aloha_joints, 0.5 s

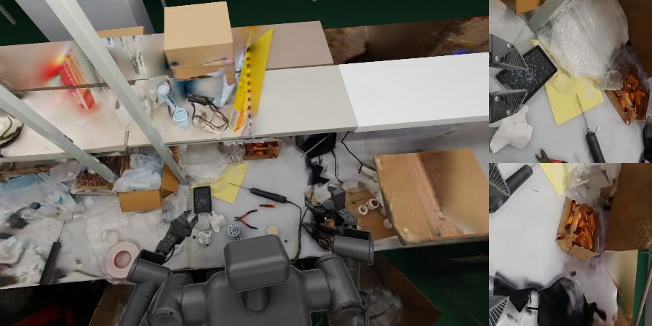R joints 26 -11 -31 -156 -3 71 42, 373 -319 226, 79 24 -57, 29 -96 -1, 108. L joints 48 40 22 -154 17 47 -19, 326 241 177, 68 -35 -64, -60 -77 -21, 28. Camera 51 12 1289, 42 -2 -91, -9 -100 -2
[0.844, 0.701, 0.387, -2.696, 0.300, 0.827, -0.324, 0.26, 0.448, -0.194, -0.534, -2.723, -0.047, 1.234, 0.741, 1.00]

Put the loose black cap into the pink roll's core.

[0.668, 1.271, 0.264, -2.658, 0.350, 1.102, -0.527, 0.21, 0.448, -0.194, -0.534, -2.723, -0.047, 1.234, 0.741, 1.00]
